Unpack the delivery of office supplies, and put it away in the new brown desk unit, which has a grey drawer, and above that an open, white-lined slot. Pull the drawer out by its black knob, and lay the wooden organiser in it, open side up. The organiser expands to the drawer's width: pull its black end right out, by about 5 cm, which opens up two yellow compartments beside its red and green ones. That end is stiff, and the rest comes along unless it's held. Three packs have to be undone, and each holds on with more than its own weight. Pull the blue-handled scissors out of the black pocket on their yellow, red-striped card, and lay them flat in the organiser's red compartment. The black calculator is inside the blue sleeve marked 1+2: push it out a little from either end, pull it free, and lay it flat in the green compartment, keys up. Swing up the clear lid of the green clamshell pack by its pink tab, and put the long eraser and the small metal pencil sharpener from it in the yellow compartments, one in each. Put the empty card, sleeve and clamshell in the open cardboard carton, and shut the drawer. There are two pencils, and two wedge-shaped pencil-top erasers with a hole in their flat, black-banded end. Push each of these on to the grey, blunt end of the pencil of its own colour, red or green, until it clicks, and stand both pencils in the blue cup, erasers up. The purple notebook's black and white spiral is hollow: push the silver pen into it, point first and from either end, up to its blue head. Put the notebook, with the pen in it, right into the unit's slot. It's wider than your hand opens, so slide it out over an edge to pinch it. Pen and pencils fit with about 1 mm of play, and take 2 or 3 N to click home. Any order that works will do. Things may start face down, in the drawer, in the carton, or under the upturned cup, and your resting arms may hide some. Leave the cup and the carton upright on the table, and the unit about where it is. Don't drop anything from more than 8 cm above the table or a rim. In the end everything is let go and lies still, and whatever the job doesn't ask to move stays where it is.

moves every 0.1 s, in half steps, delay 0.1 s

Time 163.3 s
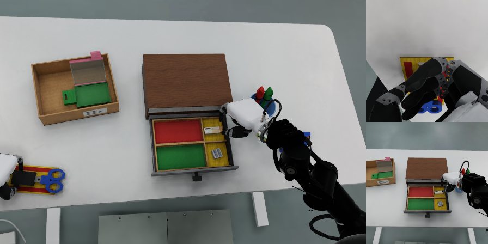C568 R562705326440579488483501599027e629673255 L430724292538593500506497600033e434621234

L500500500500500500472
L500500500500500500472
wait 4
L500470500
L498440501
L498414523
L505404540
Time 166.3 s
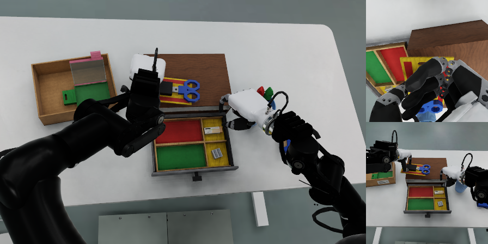C568 R557688333435575489475492597031e627667262 L522692351538593501505497600033e472620274

R466416572500506515508 L584540521
R456432582492518517507 L560548507
R458500567486528510507e436470540 L527542501e537516507
R466560551484534502506e439486521 L512534497e522508504
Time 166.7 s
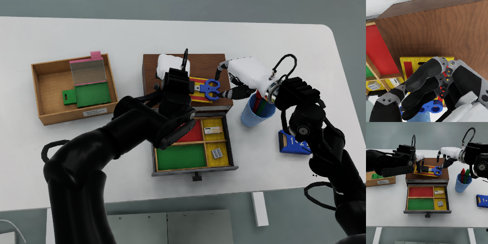C568 R550682347427568496491497600038e618663270 L532701352538593500506498600033e482625278

R482594526486526495500 L505510503
R488592509491516496500
R496560501495508497500
R499522498
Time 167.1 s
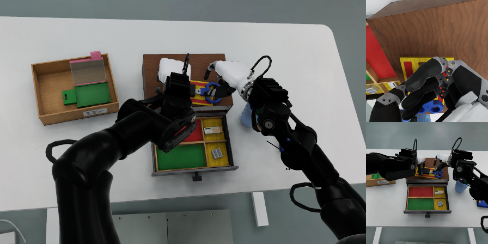C568 R548696350428570500502502600039e612663270 L532701353538593500506497600033e484626278

hold
hold
hold
R500510500
R501516502
